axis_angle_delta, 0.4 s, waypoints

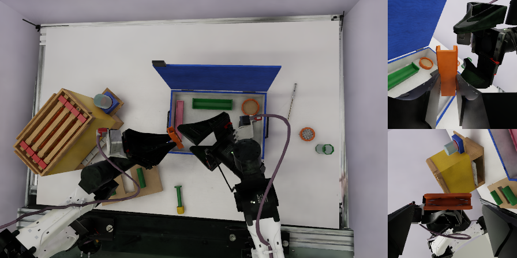R 334 -98 244, 54 72 -44, -49 -16 -86, 101. L 328 -38 242, 55 -82 17, -76 -40 51, 22. Camera 327 -194 896, 5 13 -99, 4 -99 -13

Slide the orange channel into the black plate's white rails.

right position: -0.4 -0.1 0.3; rotation: -0.12 -0.57 0.81 1.3; gripper: 10.1
left rotation: -0.94 -0.33 -0.11 0.1; gripper: 0.0
